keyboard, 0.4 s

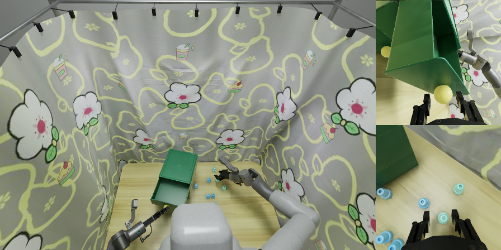R 214 1154 628, -46 74 49, 73 0 69, 38. L -108 1065 367, 74 21 64, 34 -94 -8, 45. Camera 1257, 1 73 68, 100 -1 0

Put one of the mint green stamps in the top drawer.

R> d5 f17 w1
